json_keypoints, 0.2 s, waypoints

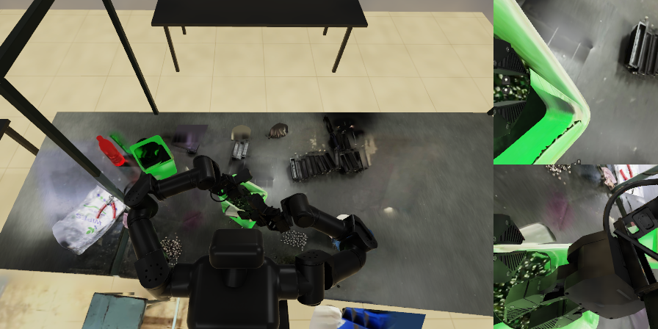R 314 -15 205, 35 61 -71, 81 -58 -10, 7. L 409 -48 161, 16 -43 -89, -94 -35 0, 33. Camera -81 -28 1338, 49 -1 -87, -1 -100 1
{"right": {"points": [272.7, -88.6, 289.8, 303.4, -7.1, 206.2, 325.5, -22.8, 203.3]}, "left": {"points": [390.3, 3.5, 268.1, 384.3, -57.5, 161.5, 433.9, -39.0, 161.3]}}

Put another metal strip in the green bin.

{"right": {"points": [275.5, -89.4, 291.5, 310.2, -9.7, 208.2, 326.4, -21.4, 206.2]}, "left": {"points": [388.7, 7.8, 280.7, 383.0, -52.5, 173.7, 433.1, -33.7, 173.8]}}
